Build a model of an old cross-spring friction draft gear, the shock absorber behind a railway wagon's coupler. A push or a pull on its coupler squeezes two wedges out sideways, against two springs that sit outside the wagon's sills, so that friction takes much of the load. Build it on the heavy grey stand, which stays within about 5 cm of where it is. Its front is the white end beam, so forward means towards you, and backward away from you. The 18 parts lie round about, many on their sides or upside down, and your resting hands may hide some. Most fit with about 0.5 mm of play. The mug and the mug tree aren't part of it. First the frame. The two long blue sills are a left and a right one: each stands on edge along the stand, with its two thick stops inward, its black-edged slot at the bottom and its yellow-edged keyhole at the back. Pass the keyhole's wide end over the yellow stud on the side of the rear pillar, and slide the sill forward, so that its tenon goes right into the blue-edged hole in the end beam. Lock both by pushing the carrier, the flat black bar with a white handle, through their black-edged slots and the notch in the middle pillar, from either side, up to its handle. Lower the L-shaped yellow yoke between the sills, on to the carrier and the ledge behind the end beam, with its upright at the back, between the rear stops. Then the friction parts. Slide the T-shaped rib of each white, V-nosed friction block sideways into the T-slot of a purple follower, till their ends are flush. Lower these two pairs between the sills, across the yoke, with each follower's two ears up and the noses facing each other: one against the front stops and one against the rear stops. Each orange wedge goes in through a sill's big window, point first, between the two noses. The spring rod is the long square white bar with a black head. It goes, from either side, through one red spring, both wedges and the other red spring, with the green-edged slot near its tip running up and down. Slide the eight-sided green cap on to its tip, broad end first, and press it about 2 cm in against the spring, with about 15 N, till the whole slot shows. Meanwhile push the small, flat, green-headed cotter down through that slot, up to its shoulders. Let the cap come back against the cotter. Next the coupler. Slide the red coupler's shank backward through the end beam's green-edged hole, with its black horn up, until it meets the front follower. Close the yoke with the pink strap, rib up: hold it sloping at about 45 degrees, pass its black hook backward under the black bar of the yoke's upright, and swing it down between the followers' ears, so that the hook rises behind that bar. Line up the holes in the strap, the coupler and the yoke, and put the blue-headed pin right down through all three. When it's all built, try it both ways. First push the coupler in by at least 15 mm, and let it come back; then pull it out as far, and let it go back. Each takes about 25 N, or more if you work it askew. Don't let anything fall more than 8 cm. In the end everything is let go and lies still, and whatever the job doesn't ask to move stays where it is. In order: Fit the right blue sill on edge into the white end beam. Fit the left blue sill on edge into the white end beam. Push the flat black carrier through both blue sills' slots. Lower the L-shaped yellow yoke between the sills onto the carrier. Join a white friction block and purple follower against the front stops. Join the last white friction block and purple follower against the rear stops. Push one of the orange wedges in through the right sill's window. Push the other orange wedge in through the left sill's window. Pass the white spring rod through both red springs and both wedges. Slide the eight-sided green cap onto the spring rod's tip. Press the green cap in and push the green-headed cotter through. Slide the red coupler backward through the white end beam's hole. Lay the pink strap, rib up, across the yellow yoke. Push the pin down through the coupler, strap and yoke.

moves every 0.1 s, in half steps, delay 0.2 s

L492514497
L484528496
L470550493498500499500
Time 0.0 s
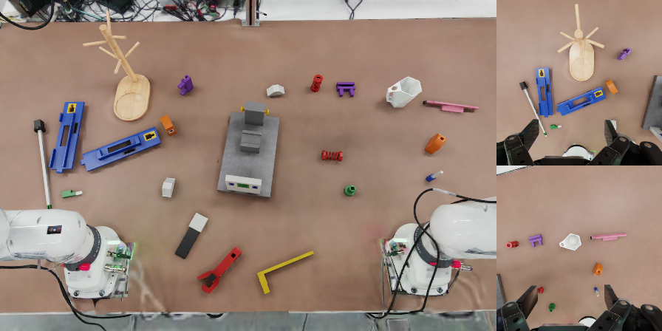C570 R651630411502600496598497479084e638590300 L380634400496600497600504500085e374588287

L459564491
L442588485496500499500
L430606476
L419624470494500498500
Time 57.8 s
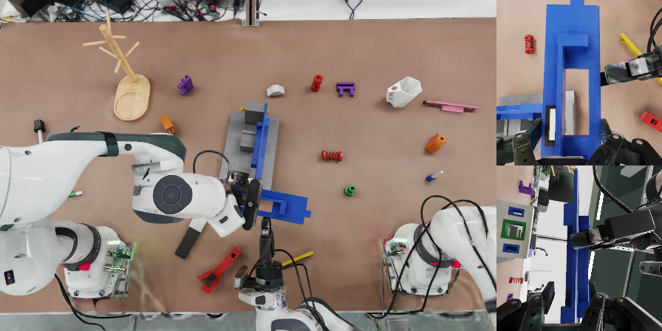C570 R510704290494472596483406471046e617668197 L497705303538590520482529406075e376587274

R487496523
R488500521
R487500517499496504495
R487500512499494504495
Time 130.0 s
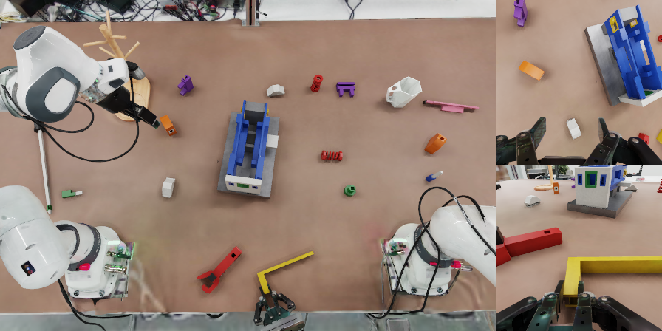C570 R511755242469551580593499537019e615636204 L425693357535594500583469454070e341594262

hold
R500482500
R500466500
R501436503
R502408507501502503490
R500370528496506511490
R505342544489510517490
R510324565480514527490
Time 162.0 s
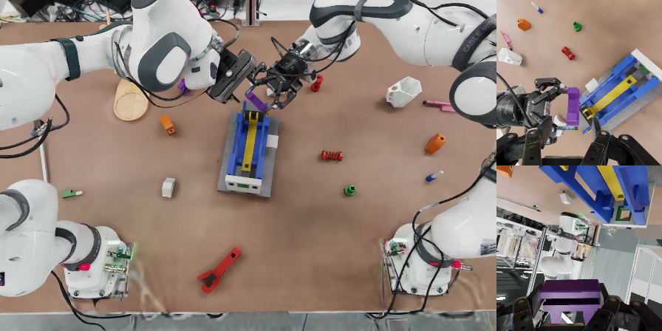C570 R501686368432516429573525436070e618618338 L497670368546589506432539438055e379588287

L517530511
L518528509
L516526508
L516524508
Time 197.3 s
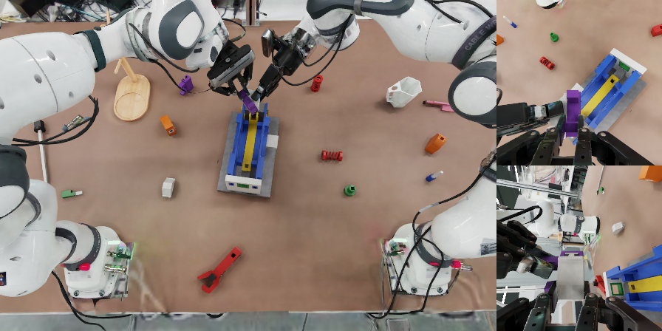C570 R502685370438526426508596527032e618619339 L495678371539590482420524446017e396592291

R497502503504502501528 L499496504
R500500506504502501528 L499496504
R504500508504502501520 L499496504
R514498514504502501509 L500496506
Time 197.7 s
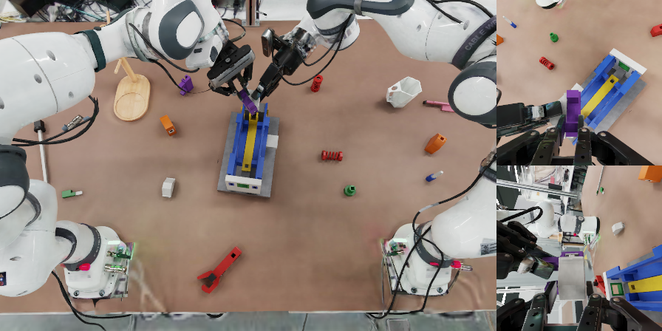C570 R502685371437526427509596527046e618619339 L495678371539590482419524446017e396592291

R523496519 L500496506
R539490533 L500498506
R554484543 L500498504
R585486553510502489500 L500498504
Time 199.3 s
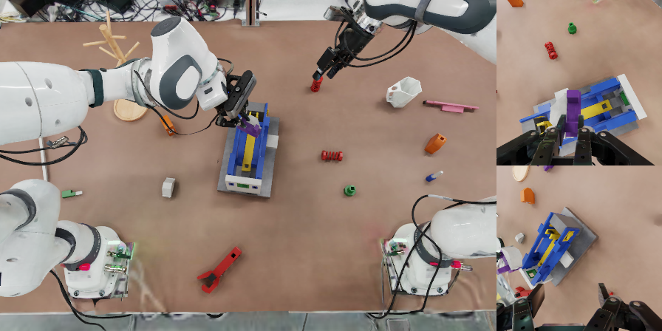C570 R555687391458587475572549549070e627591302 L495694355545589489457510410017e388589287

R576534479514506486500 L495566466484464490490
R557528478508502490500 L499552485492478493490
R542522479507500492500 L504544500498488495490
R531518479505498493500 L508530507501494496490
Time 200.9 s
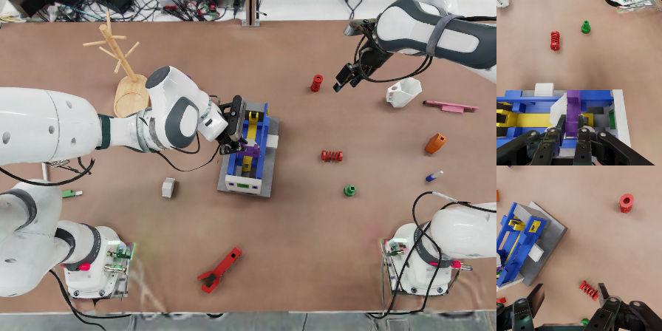C570 R570693387468594488581534548070e628588288 L494709345552585492485500401017e389589286

R494500504
R496500505
R496500505
R496500505
R496500505
R496500505
R496500505
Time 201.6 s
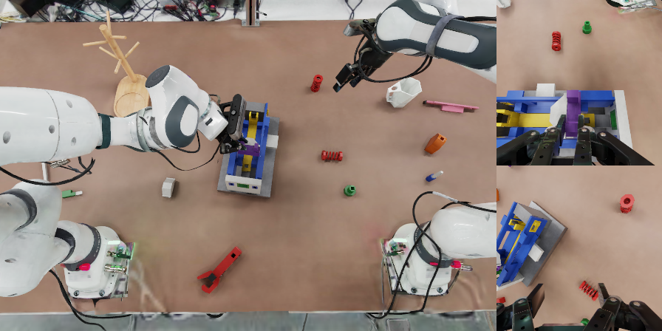C570 R570693387468594488581534548070e627588288 L494709346552585493486500401017e389589286

R497500503
hold
hold
hold
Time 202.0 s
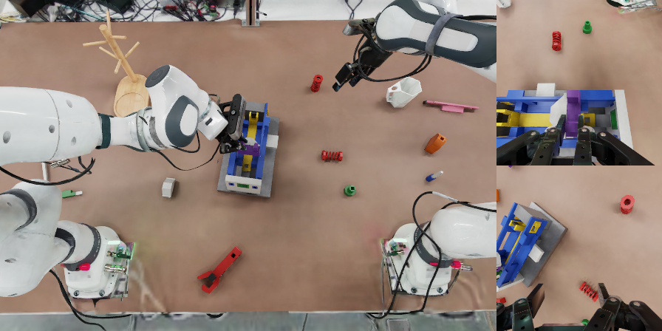C570 R570693388468594488581534548070e627588289 L494709346552585493486500401017e389589286

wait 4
L500502500498500495490
L501504498496500488490
L500506500495500483490
L498510499496498482490
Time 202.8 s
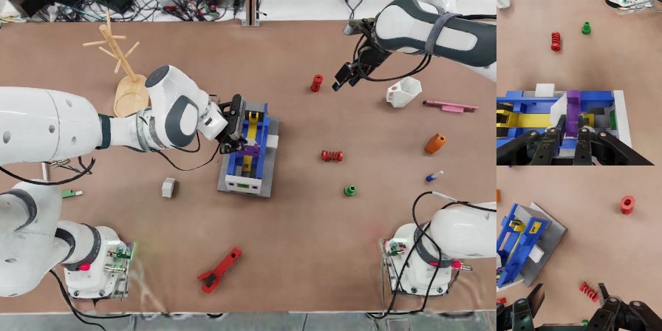C570 R570693388467594488581534548070e627588289 L495709346554584492485499401017e389589286

L496512499495498483490
L492512497495498483490
L491514497498500489490
L489516496
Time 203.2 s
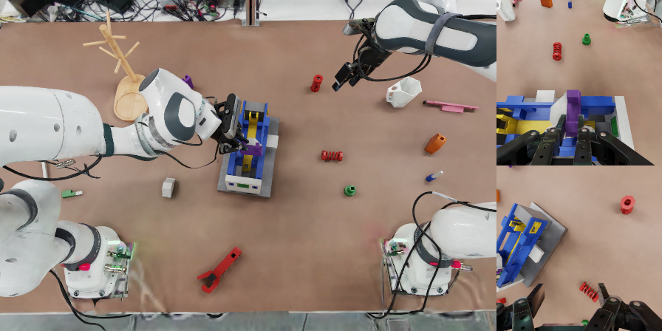C570 R570693388467594488581534548070e627588289 L496710346562578490486499401017e391590286

L489518494
L489520494
L488516493
L485512494
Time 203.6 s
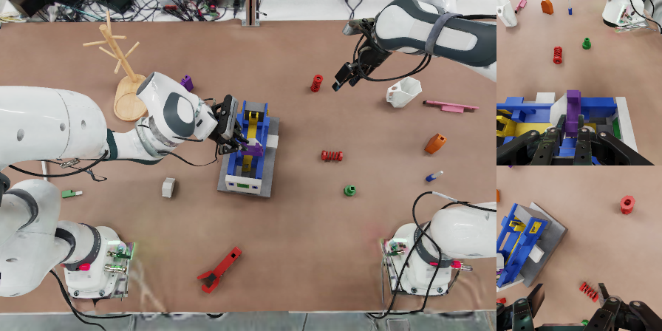C570 R570693388467594488581534548070e627588289 L496711346565575490486499401017e392590286

L482508496
L482504496
L481504495
L479504494
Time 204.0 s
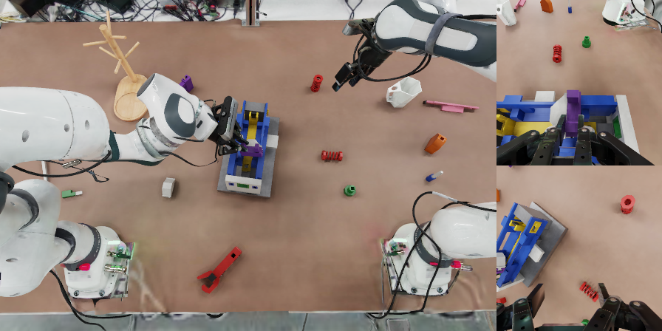C570 R570693388468594487581534548070e627588289 L495712346565575490485499401017e393590286

L477504494
L475504493
L477502492
L480500491
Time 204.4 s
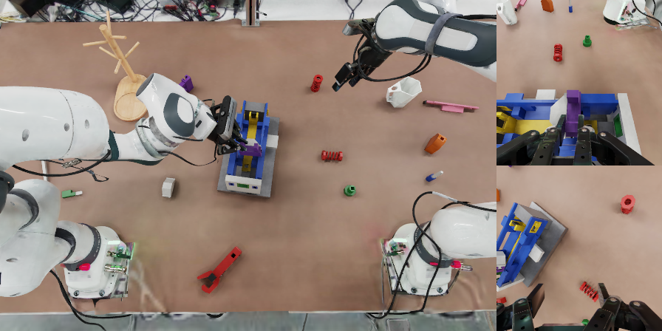C570 R570693388468594487581534548070e627588289 L495713347565575490486499401017e393590286

L484498490497500501490
L487498489499500504490
L487498489499500508490
L489498490500500513490
L491500488501498515490
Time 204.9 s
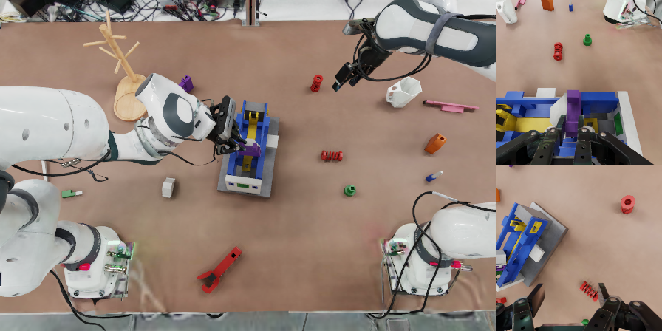C570 R570692388467594488581534548070e627588289 L494713347565576490486499401017e393590287

L497498490500498517490
L502496490503498516490
L503498491502498518490
L505502491504498518490
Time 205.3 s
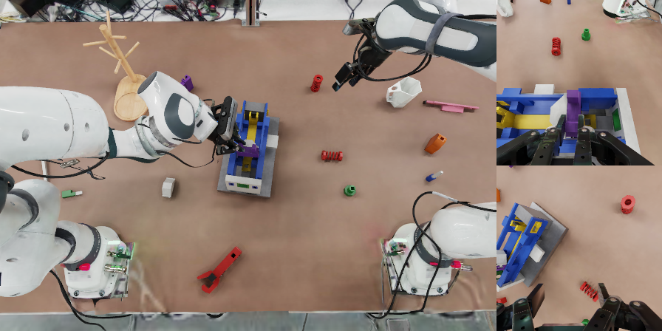C570 R570692388467594488581534548070e627588289 L493714347561579489485498401017e393590286

L505506491504498518490
L505512491505498515490
L505518491504498512490
L503524491503498510490
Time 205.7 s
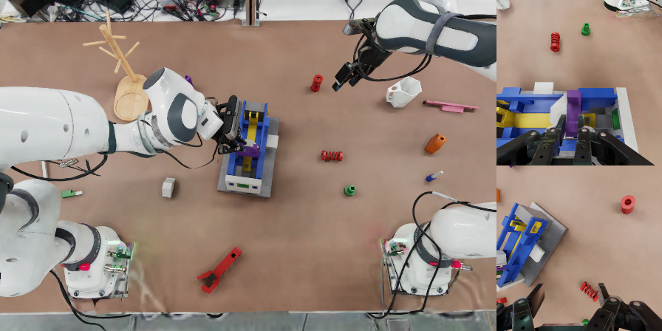C570 R570692388467594488581534548070e627588289 L494713347556582489485498401017e393590286

L503530491503498510490
L503536491503498510490
L503542491503498510490
L500500500500500500490
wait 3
L497498501504498506490
L494496504507496511490
L494496504507496511490
L497494501505496510490
L501494498504496506490
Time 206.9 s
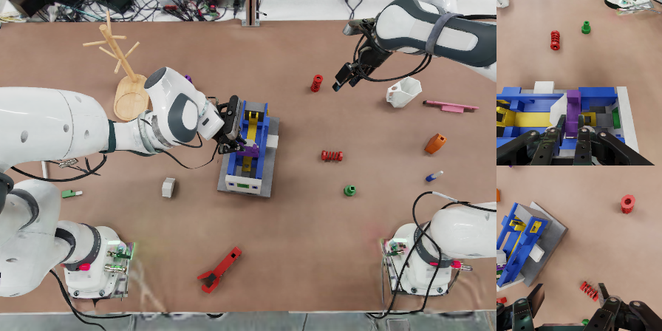C570 R570693387467594487581535548070e627588289 L493713347555583490485498401017e393590286

L501492498504496506490
L500492500505496504490
L500492500505498504490
L500492500
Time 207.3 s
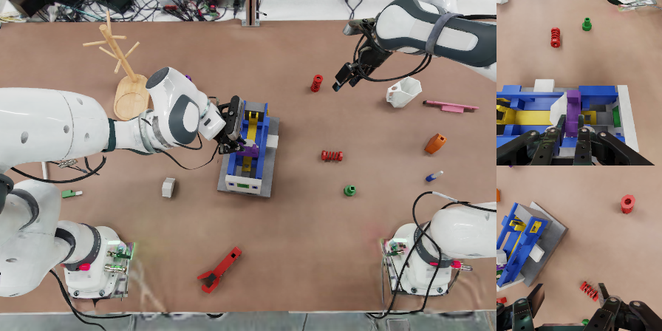C570 R570693387467594487581535548070e627588289 L493713347553584491485498401017e393590286

L501492498
L501494498
L500494496
L497494497
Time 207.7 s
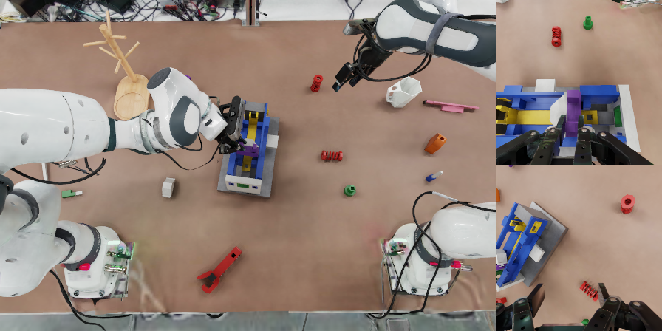C570 R570693387467594487581534548070e627588289 L494713347552585492486500401017e393590286

L494496498
L494498498
L492502497
L493504495
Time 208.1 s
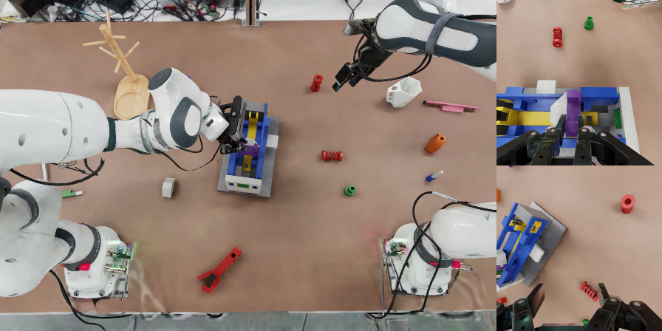C570 R570693387467594487581534548070e627588289 L494712347552585493486500401017e393590286

L495504496
hold
hold
hold
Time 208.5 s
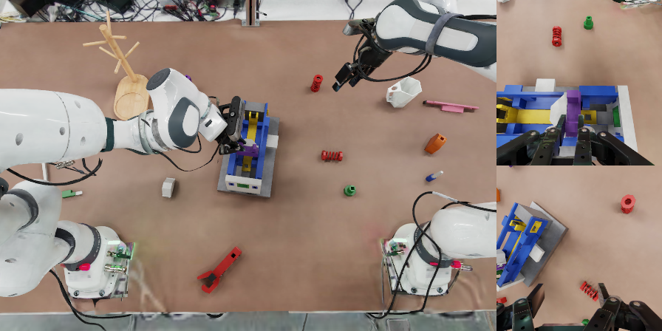C570 R570693387467594487581535548070e627588289 L493713347552585493487500401017e392590286

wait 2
L501502503
L502504501
L502506501
L502508501
L502512501
L502516501
L502518501
L504522501
L505524504
L505526504
L505530504
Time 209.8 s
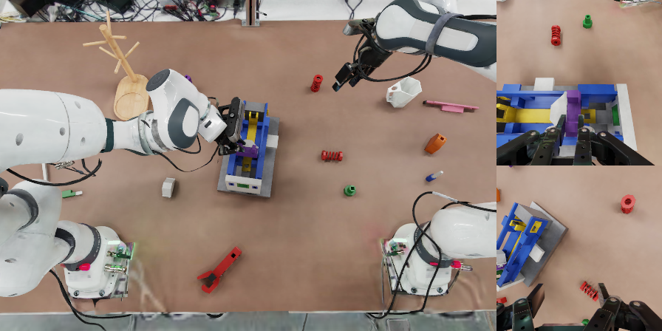C570 R570693387467594487581535548070e627588289 L493713346552585493486500401017e392590286

L505532504
L505536504
L504538506
L504540506
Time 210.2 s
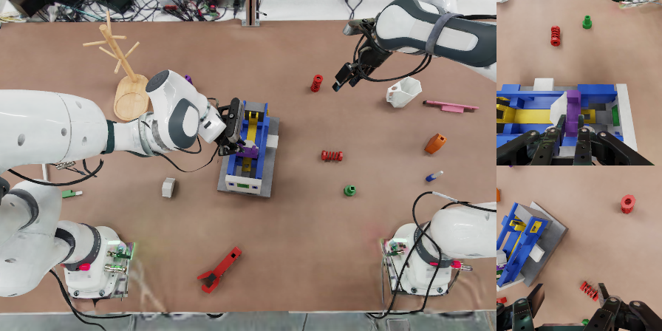C570 R570693387467594487581535548070e627588289 L493714346552585492486500401017e393590286

L504540508
L504542508
L503540510
L504538508
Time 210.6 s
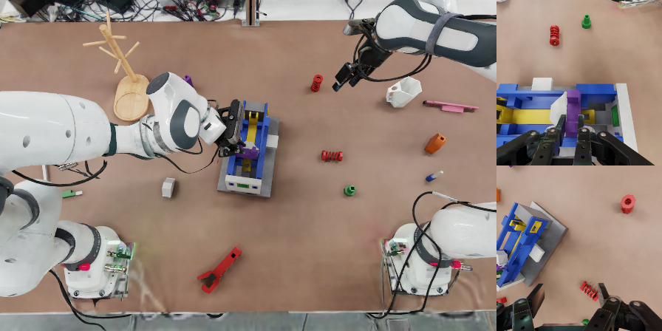C570 R570693387467594487581535548070e627588289 L493715346553585492486500401017e394590285

L503538503
L504536501502500505490
L504536500502502507490
L504538501498502506490
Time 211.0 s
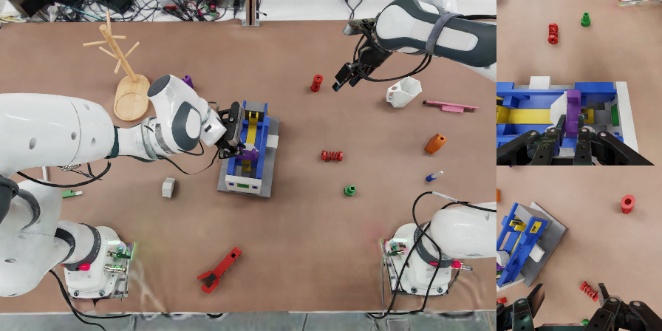C570 R570693387467594487581534548070e627588289 L493717345552585492486500401017e395591285

L503540503494502504490
L501544503496500500490
L499546502497498497490
L500548500500496496490
L496552499504494500490
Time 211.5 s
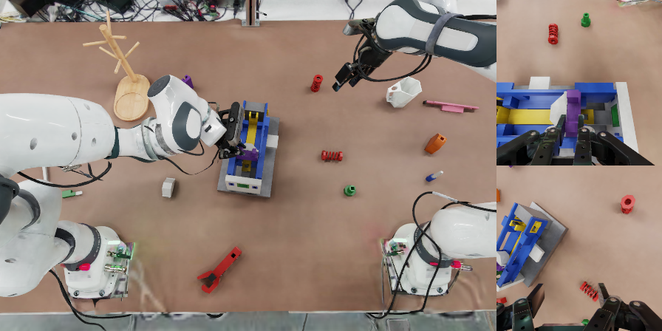C570 R570693387467594488581534548070e627588289 L493717345553584492486500401017e395591285

L500500500500500500490
L500500500500500500490
hold
hold
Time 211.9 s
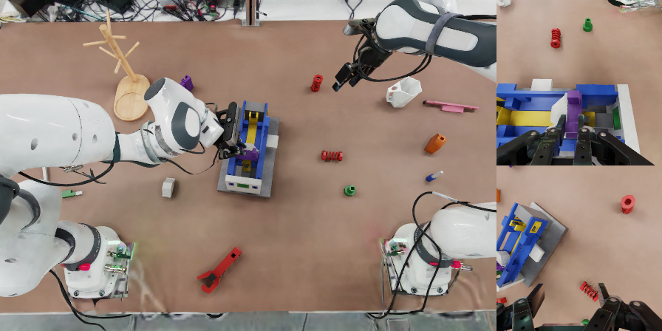C570 R570693387467594488581534548070e627588289 L493717345556582493487501401017e395591285

hold
L500500506
L501498513
L501498513
L502498511
L502498511
L502498511
L503500510
L504500508
L503504503
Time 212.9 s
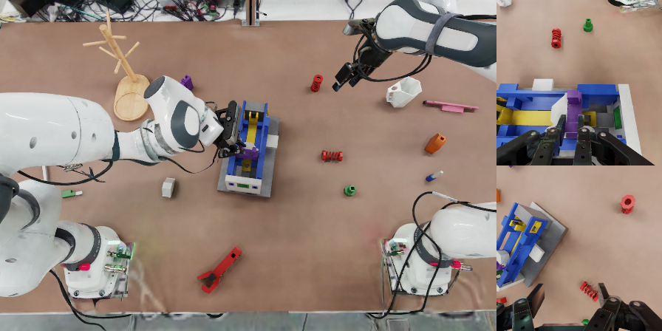C570 R570693387467594488581534548070e627588289 L493716346556582493487500401017e395591286

L502504501
L503506499
L503506499
L503506499
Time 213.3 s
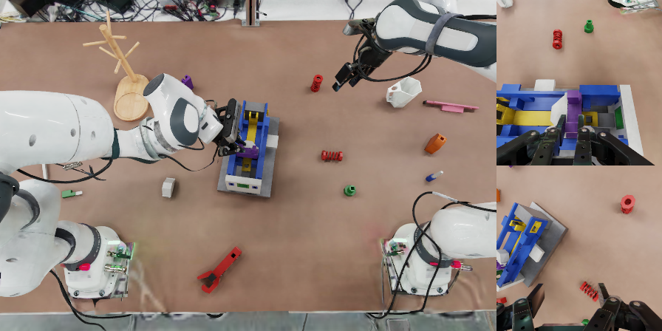C570 R570693387467594488581534548070e627588289 L493716347557582492487500401017e395591286

L503506499
L503506499
L502504501
hold
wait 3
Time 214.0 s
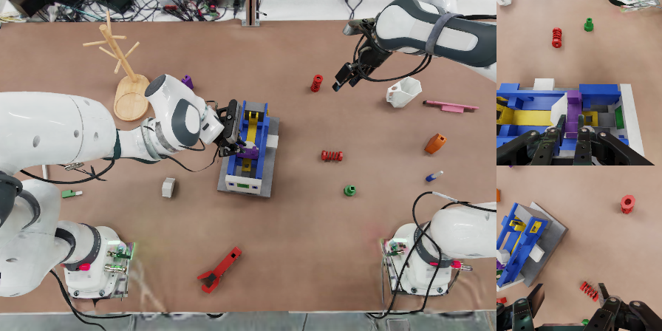C570 R570693387467594488581534548070e627588289 L493717347556583492487500401017e396591286

hold
L500500500
L501502498499498502490
L500504500
L500506500
L501510498
L501512498
L501514498
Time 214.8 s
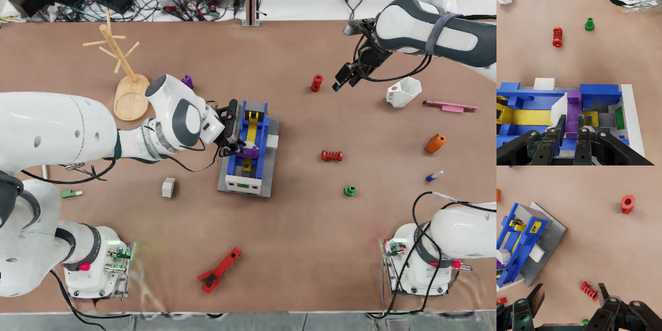C570 R570693387467594488581534548070e627588289 L493717347556583493488499401017e396591286

L501516498
L501516498
L501516498
L500516496503500499490
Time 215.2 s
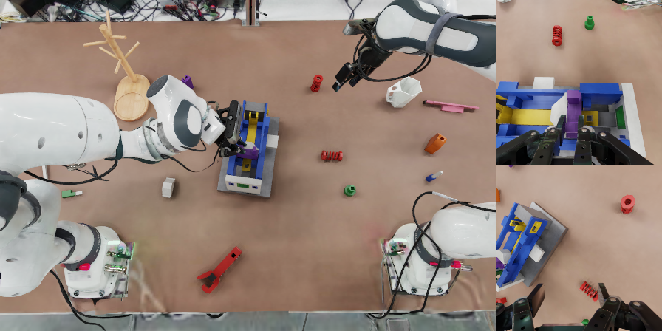C570 R570693387467594488581534548070e627588289 L494718347555583492487499401017e397591286

L499516491
L500516489503502499490
L500514487504506501490
L501514492500504500490
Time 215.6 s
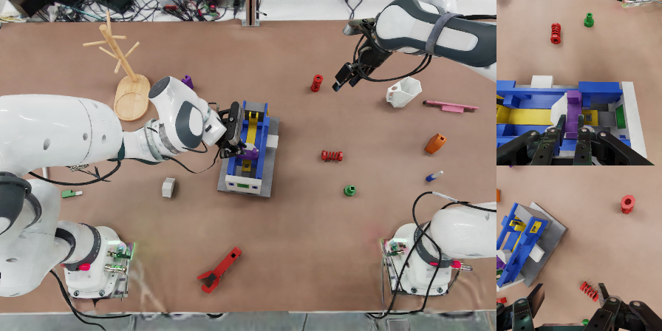C570 R570693387467594488581534548070e627588289 L494720346554584492487499401017e398592286

L500514494496504499490
L498516493498500495490
L496516492497498490490
L497516490502496490490
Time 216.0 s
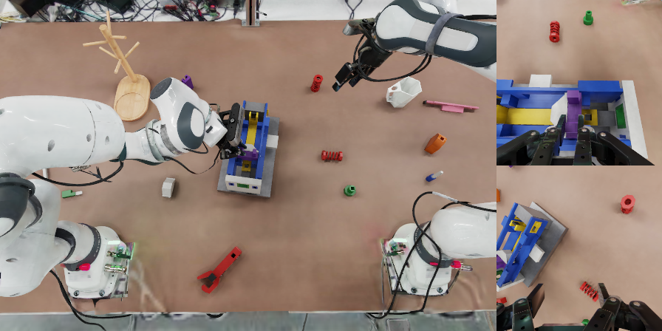C570 R570693387467594488581534548070e627588289 L494721346553584492487499401017e400592286

L496516488507496492490
L498514489508496496490
L499512487510496502490
L500510489505498504490
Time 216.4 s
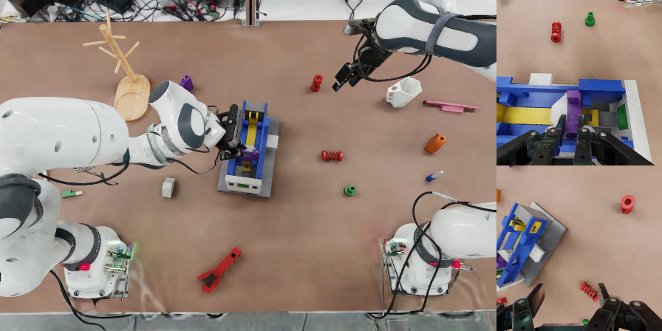C570 R570693387467594488581534548070e627588289 L494723346556583493489499401017e401593286

L502510490499500504490
L501508492495502502490
L500506494492506499490
L498506493493508495490
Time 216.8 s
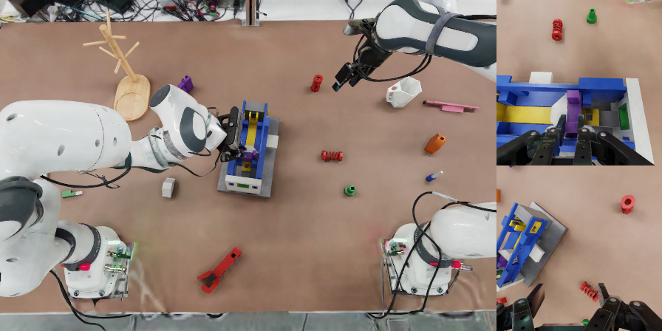C570 R570693387467594488581534548070e627588289 L494724346554584495489501401017e402593286

L496506492496508492490
L497506490502508494490
L498504489506504496490
L495510490505502498490
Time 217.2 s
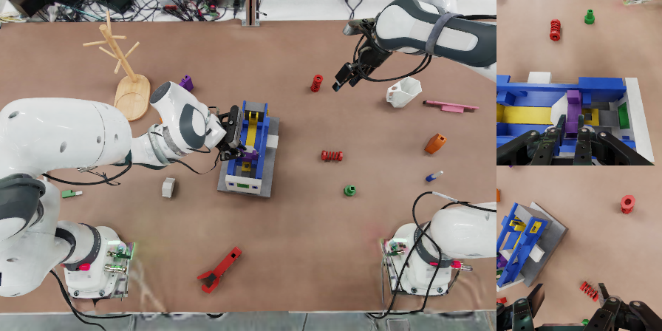C570 R570693387467594488581534548070e627588289 L493724346555583492487499401017e402593286

L493518489504500500490
L490524488504500501490
L486530486
L486530486
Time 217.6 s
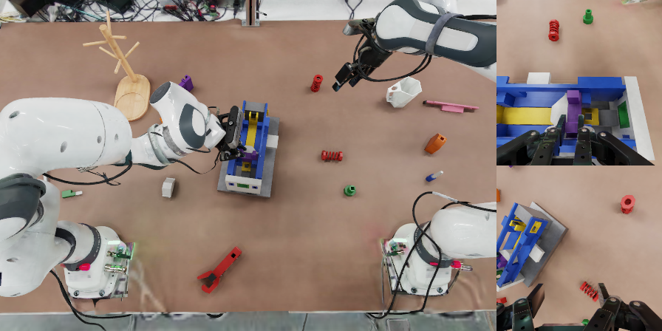C570 R570693387467594488581534548070e627588289 L493724346555583492486499401017e402593286

L484536486504502506490
L482540485504502508490
L480542484504502508490
L478548484504502508490
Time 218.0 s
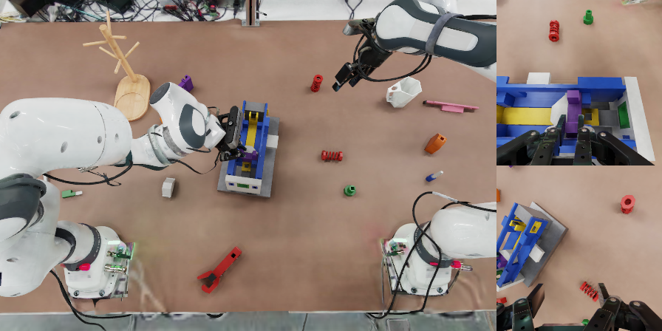C570 R570693387467594488581534548070e627588289 L494724346556583492486499401017e402593286

L476554483503502510490
L475556482503502510490
L475556482503502510490
L475556482503502510490
L475556482503502510490
L475556482503502510490
L475556482503502510490
L475556482503502510490
L475556482503502510490
L475556482503502510490
L488522491501500503490
L504488501499498497490
L502490501499498497528
L502492501499498497528
L500490500499500497528
L496490500499500497520
L483480500498500499509
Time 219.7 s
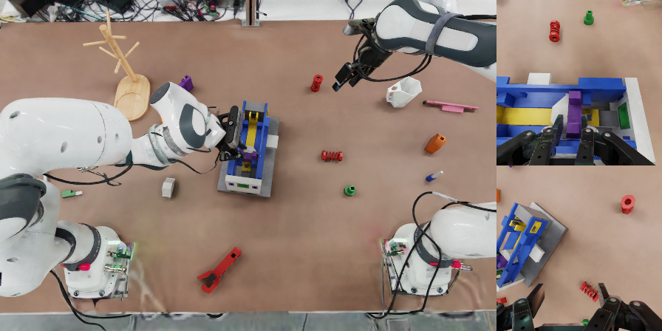C570 R570693387467594488581534548070e627588289 L494724346556583492487499401036e402593286

L472468500
L454446502
L441428499496498499500
L400426495494490500500
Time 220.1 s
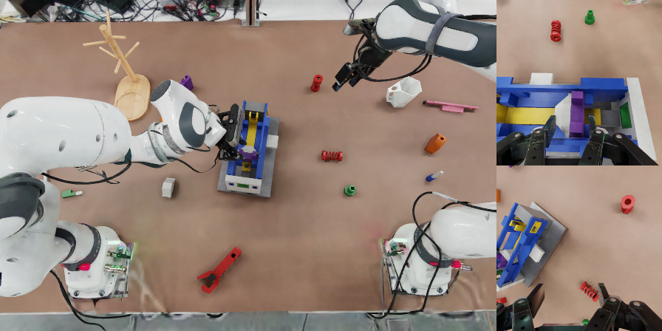C570 R570693387467594488581534548070e627588289 L493723348555583492487500401045e400593286

L364428493493484502500
L328448492490474505515
L310464490489468507515
L309476509488462509515
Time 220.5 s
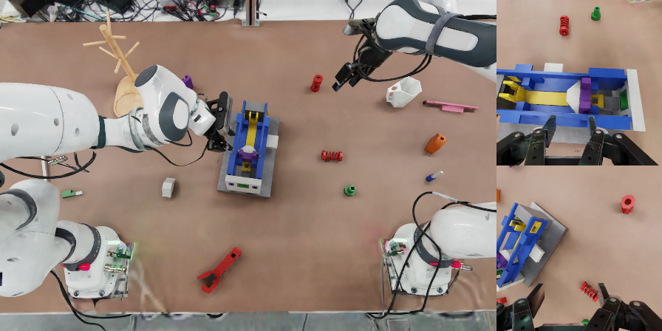C570 R570693387467594488581534548070e627588289 L482715352550586494493498400046e387589287

L319484527490458509500
L343488557492454510500
L362494579491454514500
L384500602492452516500e517498494
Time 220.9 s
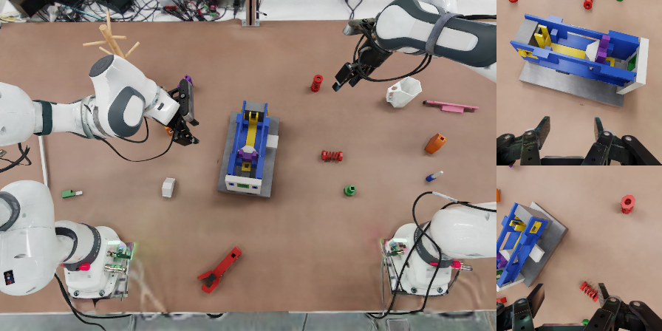C570 R570693387467594488581534548070e627588289 L454712359544590500514493401060e366588285

L398502620491450518500
L416506642493448519500
L427514659494448521500
L450524671494450521500
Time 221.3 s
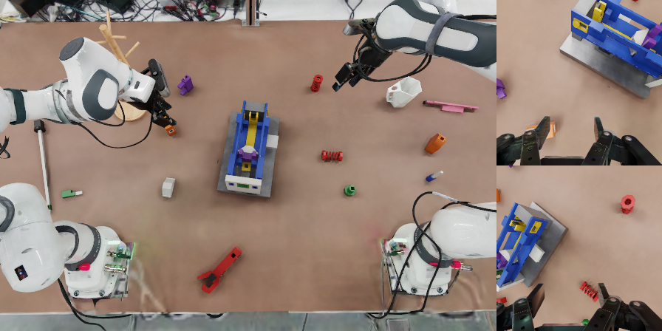C570 R570693387467594488581534548070e627588289 L434710375538592508540491409060e364588283

L468532680496450522500
L501538684497454520500
L531542684498456516500
L551548668498464510500
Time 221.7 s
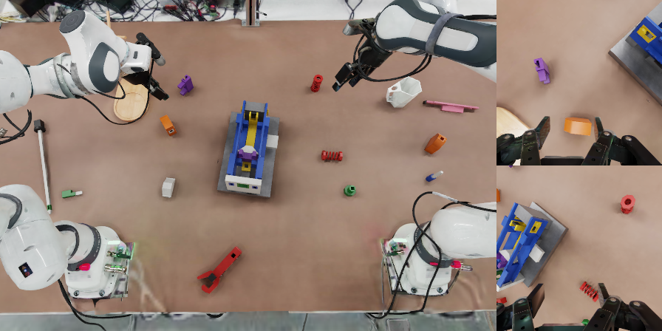C570 R570693387467594488581534548070e627588289 L425710399527595515564494423060e377589292

L559554652499470508500
L551560617499478504500
L541562585497484501500e564566577
L529556553499490497500e537550556
